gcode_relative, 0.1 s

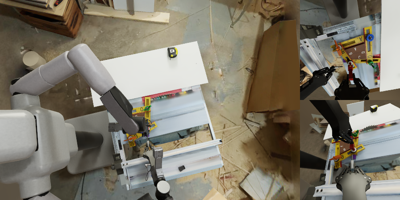R 440 -128 61, -8 77 -63, 96 -12 -26, 11. L 456 -39 113, 20 -5 -98, 23 97 0, 16. Camera 460 -84 1135, 4 18 -98, 97 -23 0

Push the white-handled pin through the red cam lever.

T1 G91 G1 X0.0 Y0.0 Z0.0 A0.0 B0.0 C0.0 S0.0
T2 G91 G1 X-0.2 Y-0.1 Z-1.9 A0.0 B0.0 C0.2 S0.0
